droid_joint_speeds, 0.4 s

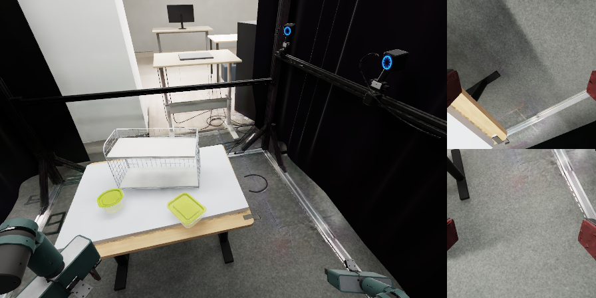R joints 118 -89 74 75 -9 -52 -157, 597 -410 -20, 58 -1 -81, -5 -100 -2, 86. L joints -125 -59 144 -132 -35 114 41, 457 356 170, 0 2 -100, -94 33 0, 86. Base. Head 0 36. Camera 252 0 776, 80 1 -59, 1 -100 0

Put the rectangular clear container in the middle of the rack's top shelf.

[0.00, 0.00, 0.00, 0.00, 0.00, 0.00, 0.00, 0.00, 0.00, 0.00, 0.00, 0.00, 0.00, 0.00, 0.00, 0.00, 0.044, 0.018, -0.088, 0.00, 0.00]
